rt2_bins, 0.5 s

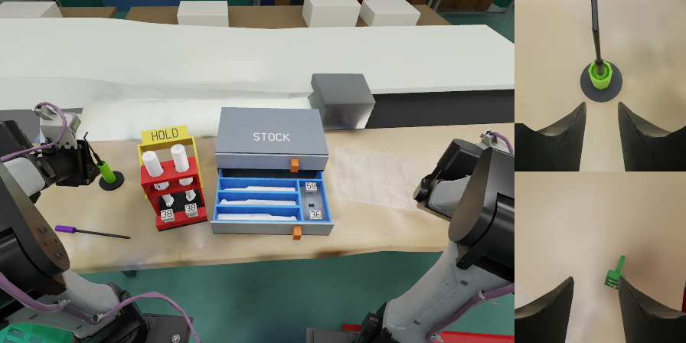R 381 -514 92, 50 -82 -29, -85 -53 2, 43. L 327 427 108, 83 3 -56, 3 -100 -1, 31. Camera -69 -6 628, 64 3 -77, 7 -100 2

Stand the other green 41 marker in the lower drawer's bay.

0 131 110 116 130 116 108 127 128 128 128 128 128 128 162
